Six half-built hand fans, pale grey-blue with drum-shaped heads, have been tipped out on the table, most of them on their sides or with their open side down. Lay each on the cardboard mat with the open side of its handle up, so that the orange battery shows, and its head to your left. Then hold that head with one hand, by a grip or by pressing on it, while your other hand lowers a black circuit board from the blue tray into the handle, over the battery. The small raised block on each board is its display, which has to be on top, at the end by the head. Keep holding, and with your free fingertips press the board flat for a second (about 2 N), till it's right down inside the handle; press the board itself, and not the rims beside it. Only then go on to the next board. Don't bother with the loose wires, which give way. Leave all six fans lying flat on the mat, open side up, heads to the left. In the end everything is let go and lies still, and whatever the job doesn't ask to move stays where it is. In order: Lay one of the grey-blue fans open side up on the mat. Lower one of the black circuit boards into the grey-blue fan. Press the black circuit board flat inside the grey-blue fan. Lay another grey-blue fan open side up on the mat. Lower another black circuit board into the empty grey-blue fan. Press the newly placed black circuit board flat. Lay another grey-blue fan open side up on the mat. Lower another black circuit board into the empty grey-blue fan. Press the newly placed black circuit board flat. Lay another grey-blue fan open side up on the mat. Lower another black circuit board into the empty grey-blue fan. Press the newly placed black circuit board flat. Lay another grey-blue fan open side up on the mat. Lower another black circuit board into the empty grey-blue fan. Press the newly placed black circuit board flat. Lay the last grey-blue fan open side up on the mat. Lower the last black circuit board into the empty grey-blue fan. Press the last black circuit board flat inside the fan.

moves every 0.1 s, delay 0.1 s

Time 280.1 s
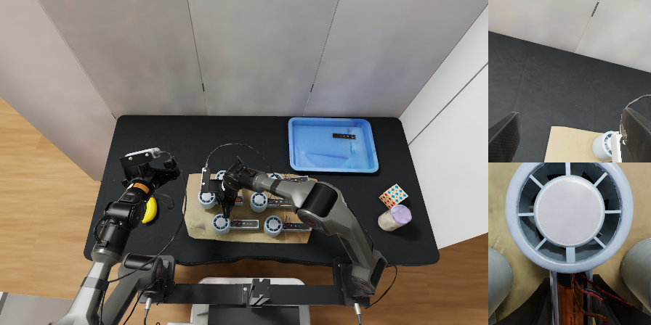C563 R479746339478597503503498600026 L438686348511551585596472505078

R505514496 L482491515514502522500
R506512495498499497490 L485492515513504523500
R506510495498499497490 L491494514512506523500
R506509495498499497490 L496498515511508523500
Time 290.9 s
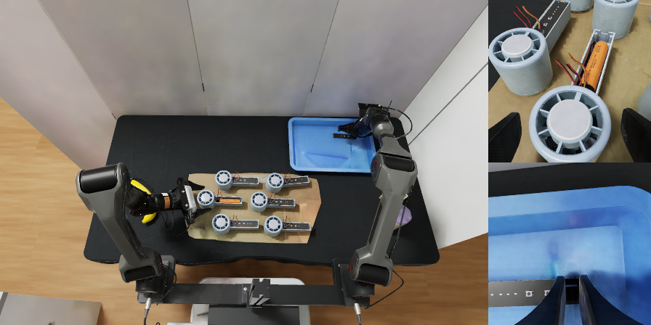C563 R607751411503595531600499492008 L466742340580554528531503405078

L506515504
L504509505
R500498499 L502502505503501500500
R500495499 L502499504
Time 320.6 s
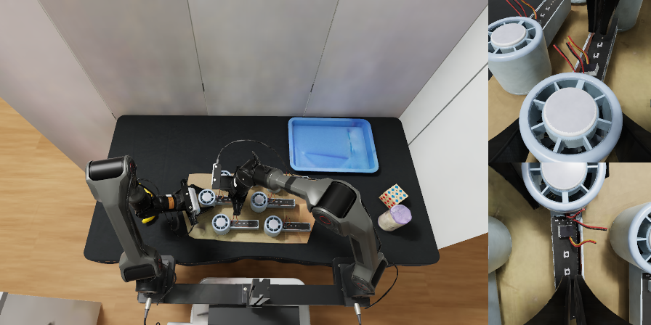C563 R487741340474597504504497600000 L468747342581552528530505405059

R500504496
R500504497
R500505497
R501505498
R501506499
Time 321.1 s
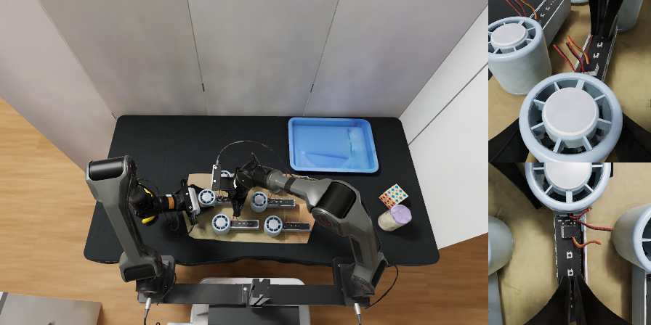C563 R487741339474597504504497600000 L468747342581552528530505405059

R501507500
R500507500
R501508500
R501508499
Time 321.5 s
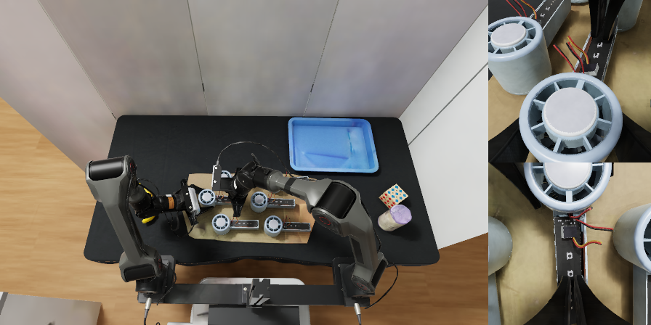C563 R487742339474596504504497600000 L468747342581552528530505405059

R502508499
R501508499
R501508499
R502507499
R502507499
R501506499
R502506499
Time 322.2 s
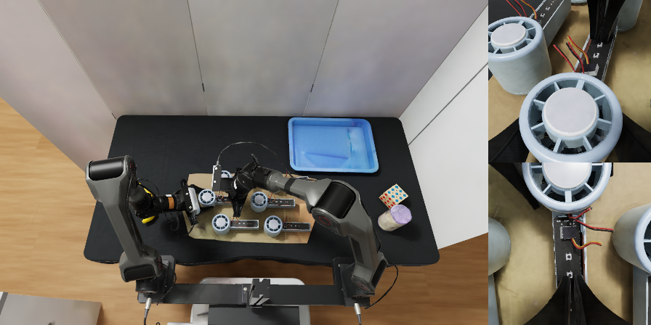C563 R487743340473596505504496600000 L468747342581552528530505405059

R502506499
R502505499
R502505499
R502504499
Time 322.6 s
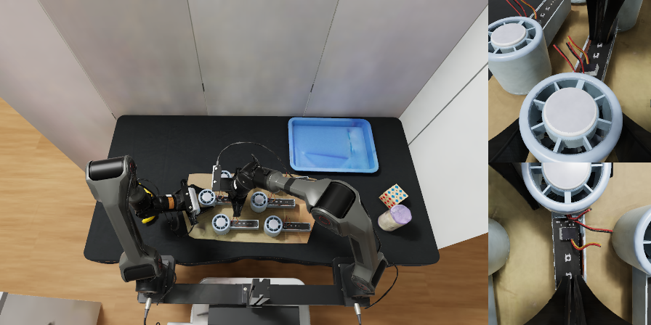C563 R487743340473596505503496600000 L468747342581552528530505405059

R502504499
R502504498
R501504498
R501503498
R501503499
R502503499
R502503499
R502503498
R502503498
R502503498
R502502498
R501497499
R501492501
R500490501
R500488502499500500500
R497488502497500502514
R494488501494500503513
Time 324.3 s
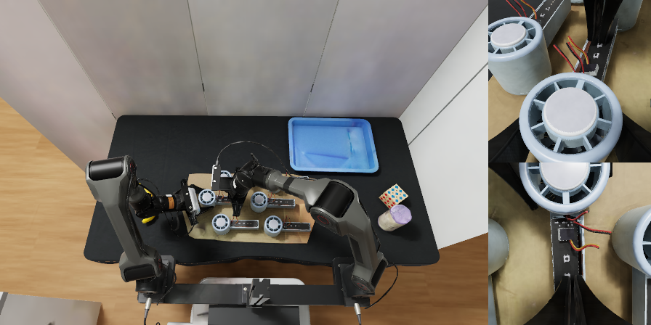C563 R487743340474597503503497600002 L468747342581552528530505405059

R488487500491500506510
R485487499488499507500
R481486498487499509500
R481485498488499509500
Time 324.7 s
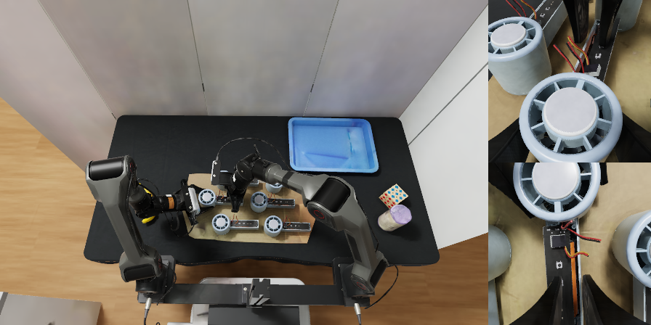C563 R486743341472596495504506600013 L468746342581552528530505405059

R485485498492499507500
R486486498493499506500
R486487499494498506500
R487487499494499507500
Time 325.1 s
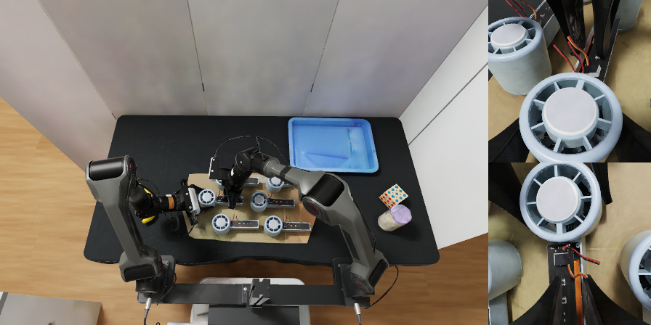C563 R481743340466592482504521598013 L468746342581552528530505405059

R488488501494499507500
R488490502495499506500
R490490502497499505500
R491489501500500504500
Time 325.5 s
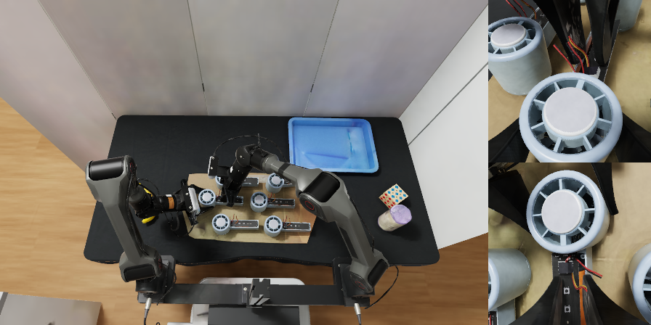C563 R480743340462589474503529596013 L468746342581552528530505405059

R492489501502500504500
R492489502502500503500
R492489502502500503500
R492489501502500503500
R492490502502500503500
R492490502502500503500
R493490501502500503500
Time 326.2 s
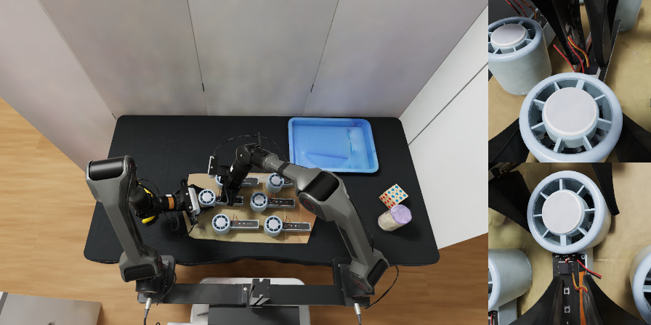C563 R479742340462588472502531595013 L468746342581552528530505405059

R495492501
R501495503
R503496504
R503497504
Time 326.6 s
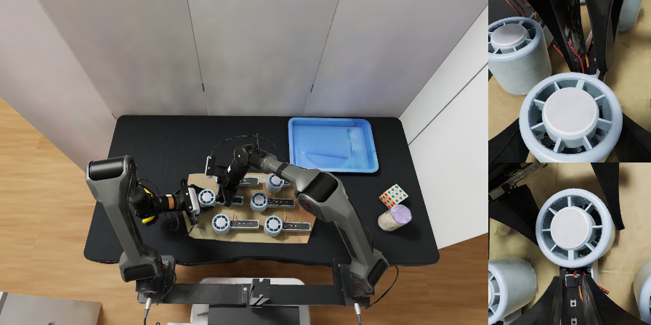C563 R477741339460587472501531595013 L468746342581552528530505405059

R503497504
R503497503
R502499502
R502500501
R502501501
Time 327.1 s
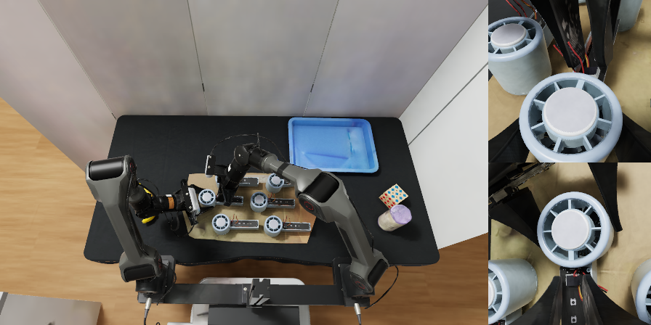C563 R477740339459587473501530595013 L468746342581552528530505405059

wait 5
R500503499
R499505498
R499506497
R500508496500501500500
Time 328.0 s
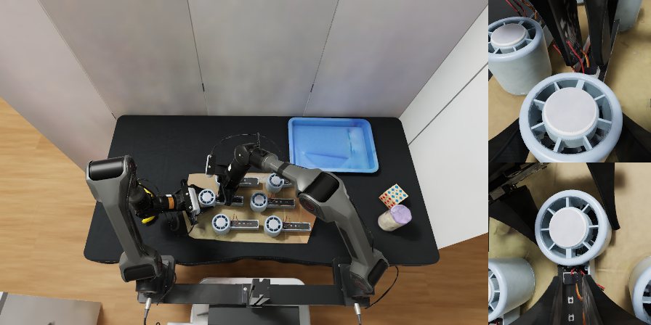C563 R477740340459587473501529596013 L468746342581552528530505405059

R500508496
R499506497
R499504498
R499504497
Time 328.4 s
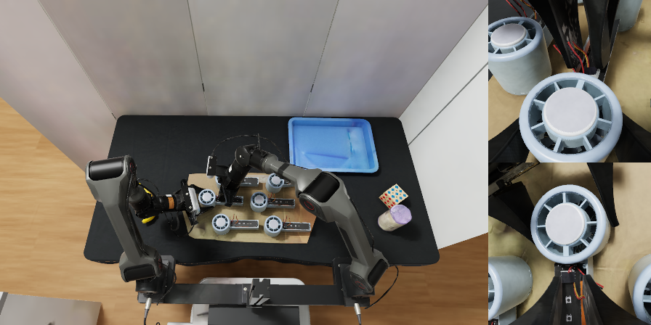C563 R477742340459588474501529596013 L468746342581552528530505405059

R499504497
R499504497
R499504497
R499503497
